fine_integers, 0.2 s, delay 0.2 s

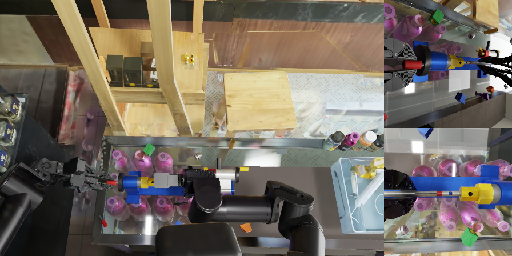R 357 20 100, 20 16 -97, 98 1 21, 11. L 348 291 114, 1 -70 -71, -100 -1 0, 17. Camera 52 12 1342, 39 -1 -92, 2 -100 2
35670,2023,10003,21441,22123,3953,1084,34776,29086,11445,17757,-17550,7351,1703

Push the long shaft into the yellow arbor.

35634,2370,9997,21440,22101,3939,0,34789,29087,11450,17762,-17547,7360,0
